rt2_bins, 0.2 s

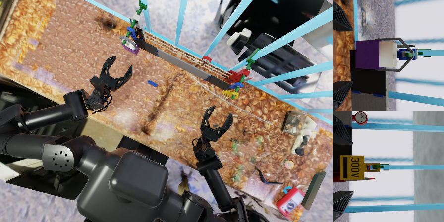R 431 -204 226, 98 9 18, 9 -100 0, 82. L 388 333 179, 97 3 -26, 3 -100 -1, 88. Camera 295 32 996, -1 -1 -100, 52 -86 0

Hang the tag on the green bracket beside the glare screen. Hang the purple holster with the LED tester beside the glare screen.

0 124 128 128 128 128 128 52 124 127 128 128 128 128 36
